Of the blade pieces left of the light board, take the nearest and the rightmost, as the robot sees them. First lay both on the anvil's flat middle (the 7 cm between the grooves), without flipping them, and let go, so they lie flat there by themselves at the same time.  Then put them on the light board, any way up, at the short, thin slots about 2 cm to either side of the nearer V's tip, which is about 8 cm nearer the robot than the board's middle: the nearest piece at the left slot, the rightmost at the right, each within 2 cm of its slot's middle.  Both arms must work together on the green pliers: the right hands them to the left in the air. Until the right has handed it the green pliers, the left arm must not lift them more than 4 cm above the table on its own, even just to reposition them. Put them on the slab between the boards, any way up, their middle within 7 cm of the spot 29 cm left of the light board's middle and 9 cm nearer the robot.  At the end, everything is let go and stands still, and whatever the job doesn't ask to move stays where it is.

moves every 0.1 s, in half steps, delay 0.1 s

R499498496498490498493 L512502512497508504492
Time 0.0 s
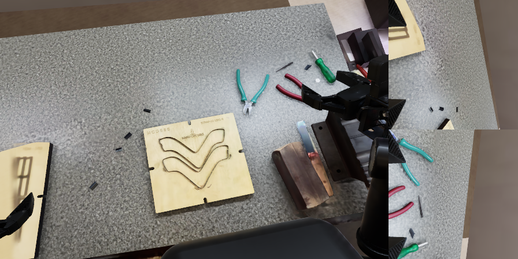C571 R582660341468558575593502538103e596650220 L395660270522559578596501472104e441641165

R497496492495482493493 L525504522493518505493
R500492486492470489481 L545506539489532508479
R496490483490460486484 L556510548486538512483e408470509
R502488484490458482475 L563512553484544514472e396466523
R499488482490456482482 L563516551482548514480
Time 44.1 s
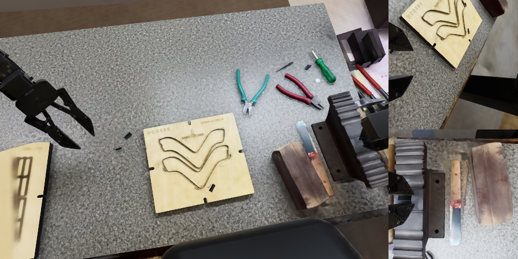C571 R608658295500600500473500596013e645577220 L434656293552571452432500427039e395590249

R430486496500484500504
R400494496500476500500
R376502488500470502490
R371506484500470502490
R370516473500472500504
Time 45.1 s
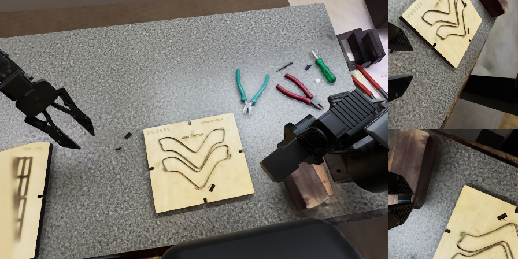C571 R555662285500600502440499580013e632591257 L434656293552571452432500427039e395590249

R375538444494478501490
R378536450498478500490
R381534455498478500504
R381536455498478500500e356510572
R385536457500480500490e356504558
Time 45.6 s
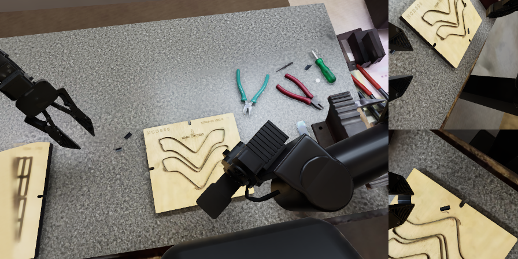C571 R523671273500600499426500567013e603604280 L434656293552571452432500427039e395590249

R388532464504480499490
R413542471502486498504
R434550478500490500500
R470554486498494500490
R491552493
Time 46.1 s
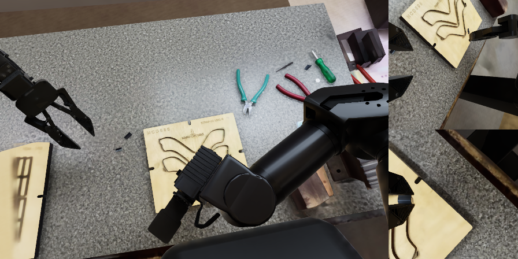C571 R501681266499600500418499557013e577608287 L434656293552571452432500427039e395590249

R503538496500500498504e499512496
R504524499e498504498
R500514500500500500490
R500510502
R500506500500500500514
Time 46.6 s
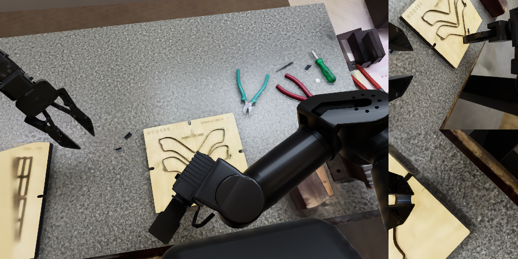C571 R501687265500600500418500557013e576612286 L434656293552571452432500427039e395590249

R500504500500500500510
R500504500500500500508
hold
hold
hold
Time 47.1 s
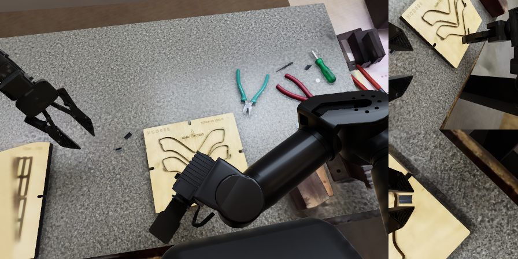C571 R501688265500600500418500557022e576612285 L434656293552571452432500427039e395590249

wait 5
R500480500
R500462500
R502440512499508504500
R507432523497516508500
R514444544495530518500
R522458558493540523500
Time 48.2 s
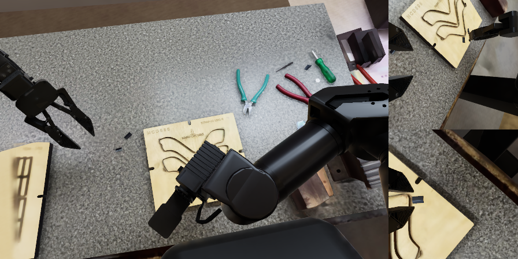C571 R502677268496600498423498563022e581609286 L434656293552571452432500427039e395590249

R530472561489546523506
R528478561488548525506
R528482559488548525507
R530484559486548524500
R530484561488548525500
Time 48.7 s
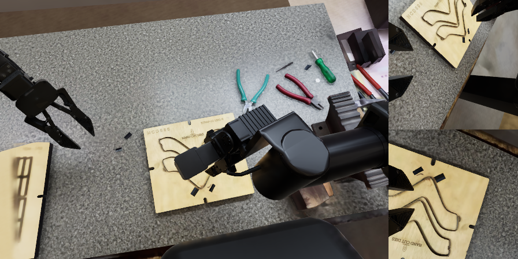C571 R509671284474596495455492589028e601617275 L434656293552571452432500427039e395590249

R531486563490548525500
R532490561491548523500
R533492563491550521500
R533496565495552521505
R533500565497552520505
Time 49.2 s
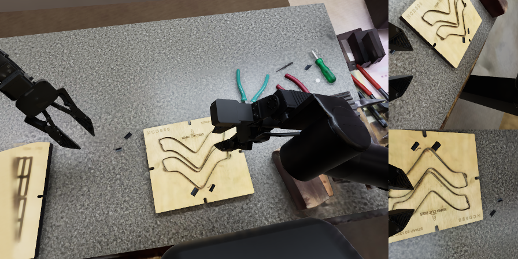C571 R517667301454589505498493600030e610628260 L434656293552571452432500427039e395590249

R532506561495550518505
R531506563497550518500
R531510563502552514500
R532514561502552512500
R528516557502552512500
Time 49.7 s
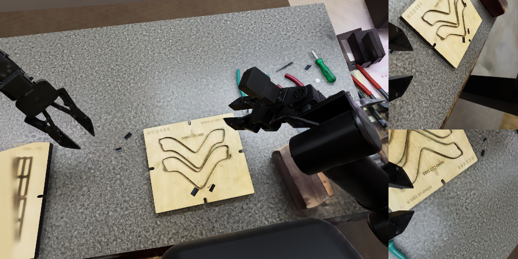C571 R525669318450581529544495590035e603640247 L434656293552571452432500427039e395590249

R530518559504552513500
R521526548502550512500
R525524552503552510500
R527522554502552512500
R524524556504550513500
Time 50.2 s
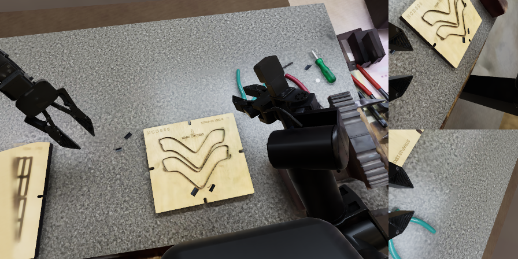C571 R534673335464575556580495559035e581652236 L434656293552571452432500427039e395590249

R525526550505544511500
R520528541501538510500
R526528528501526504500
R518528517502514502500
R510524503
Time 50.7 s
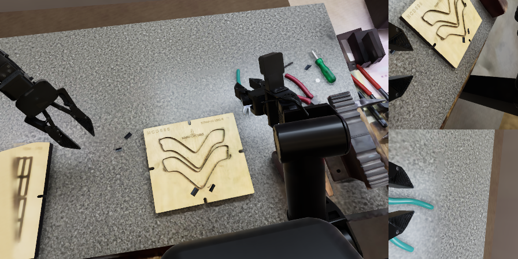C571 R538679346478571567595500531035e568654232 L434656293552571452432500427039e395590249

R506510499
hold
hold
hold
hold
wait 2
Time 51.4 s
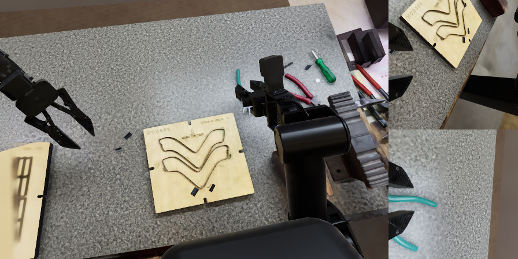C571 R539682346479571567595500530035e568654231 L434656293552571452432500427039e395590249

hold
R492514515500504500500
R486530528500506500500
R493542519
R499544508
R500534500e523502495
R501522496e528500500
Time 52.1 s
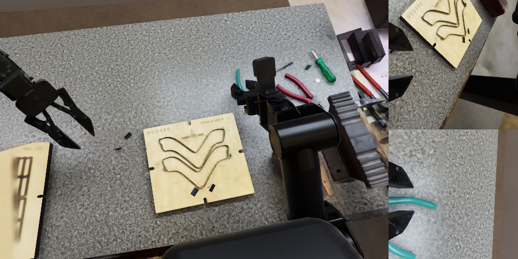C571 R537689350480571568596501527035e569654231 L434656293552571452432500427039e395590249

R508508501500502498470
R500502500500500498470
R498502498500500500478
R498502498500500500493
R498502498500500500493
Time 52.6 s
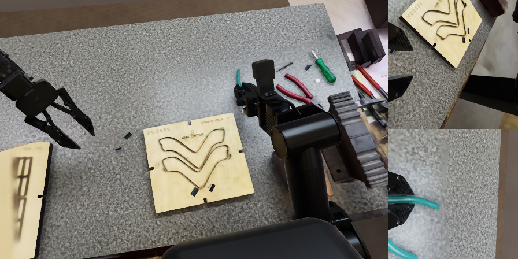C571 R538691350481571568596500527013e572654231 L434656293552571452432500427039e395590249

R498502500500500500493
R498488500
R498472498
R498448502e512494528
R499432508e513492536
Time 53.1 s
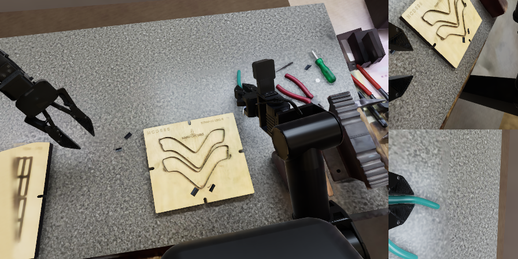C571 R537689348481572567596501527013e572654232 L434656293552571452432500427039e395590249

R506450513
R503476510
R499494504
R500494502
R500494502
R499494504
R499496504
R499496504
R499494504
R499494504
R499494504
R499494504
R499494504
R499494504
R500496502
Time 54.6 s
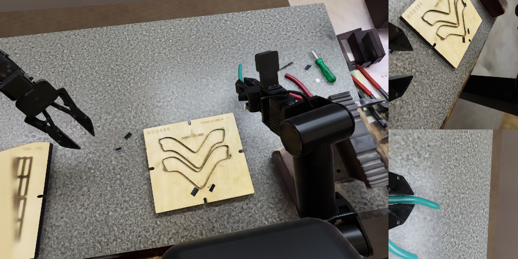C571 R538682349481571568596500527013e573653236 L434656293552571452432500427039e395590249

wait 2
R500474502
R500452502
R487442490502488500490
R473448474502476500490
R468464457500462498490e611474532 Le501484506
